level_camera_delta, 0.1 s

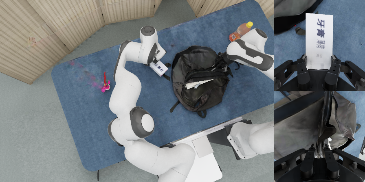R 465 1246 344, -38 88 -28, 3 -29 -96, 12. L 96 1287 402, 13 98 -15, -69 -2 -72, 52. Camera 1383, 0 99 16, 100 0 0

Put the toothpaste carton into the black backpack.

R506502497499500499488 L518473443501486502460
